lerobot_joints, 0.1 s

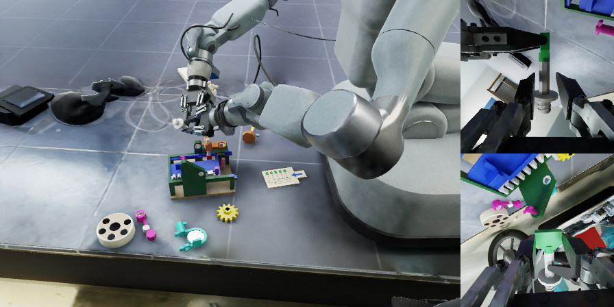R joints -28 50 -32 76 -133 20 41, 470 -15 217, 12 83 -54, -87 35 35, 31. L joints 15 -44 67 -106 80 21 31, 483 14 243, 71 -45 -54, 12 83 -54, 24. Camera 368 863 873, -1 -76 -65, -100 2 0
{"right_j1.pos": -27.5, "right_j2.pos": 49.5, "right_j3.pos": -32.1, "right_j4.pos": 76.5, "right_j5.pos": -132.5, "right_j6.pos": 19.5, "right_j7.pos": 41.4, "right_grip.pos": 31, "left_j1.pos": 15.2, "left_j2.pos": -44.5, "left_j3.pos": 66.9, "left_j4.pos": -106.4, "left_j5.pos": 79.7, "left_j6.pos": 21.3, "left_j7.pos": 30.8, "left_grip.pos": 24}

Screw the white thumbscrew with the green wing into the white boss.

{"right_j1.pos": -27.5, "right_j2.pos": 49.5, "right_j3.pos": -32.1, "right_j4.pos": 76.5, "right_j5.pos": -132.5, "right_j6.pos": 19.5, "right_j7.pos": 41.4, "right_grip.pos": 0, "left_j1.pos": 15.2, "left_j2.pos": -45.3, "left_j3.pos": 66.7, "left_j4.pos": -105.1, "left_j5.pos": 79.3, "left_j6.pos": 21.1, "left_j7.pos": 30.2, "left_grip.pos": 20}
